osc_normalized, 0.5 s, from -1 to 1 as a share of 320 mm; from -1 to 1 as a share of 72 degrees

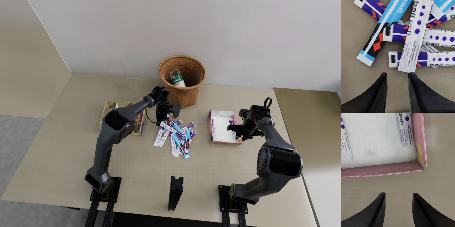R 273 -333 129, -1 0 -100, -13 -99 0, 28. L 379 65 87, 8 -5 -100, -98 16 -9, 22. Camera -153 4 926, 56 2 -83, 8 -100 3

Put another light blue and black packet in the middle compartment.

[0.000, 0.000, 0.000, 0.000, 0.000, 0.000, 0.45, -0.026, -0.198, -0.039, 0.016, -0.008, -0.381, 0.53]
